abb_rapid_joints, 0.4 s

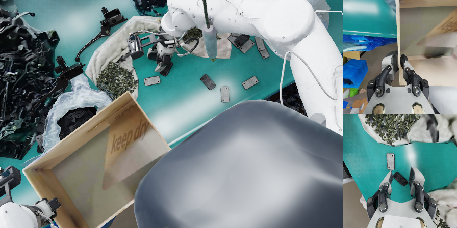R joints -6 -61 -26 -51 2 -45 37, 480 -159 32, -7 50 -87, 87 -39 -30, 45. L joints -81 -51 93 -133 -58 18 -31, 282 299 250, 8 -4 -100, -3 -100 3, 4. Camera 179 12 1025, 14 -11 -99, -61 -79 0
T_ROB_R: MoveAbsJ [-6.0,-61.4,-26.3,-50.6,1.5,-44.7,36.7], vmax, fine, tool0;
T_ROB_R: g_MoveTo 44.6;
T_ROB_L: MoveAbsJ [-81.5,-51.3,93.0,-133.1,-58.3,18.4,-31.1], vmax, fine, tool0;
T_ROB_L: g_MoveTo 3.8;

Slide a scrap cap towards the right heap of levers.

T_ROB_R: MoveAbsJ [-6.5,-61.2,-26.5,-51.5,0.9,-43.7,36.1], vmax, fine, tool0;
T_ROB_R: g_MoveTo 44.1;
T_ROB_L: g_MoveTo 0.0;
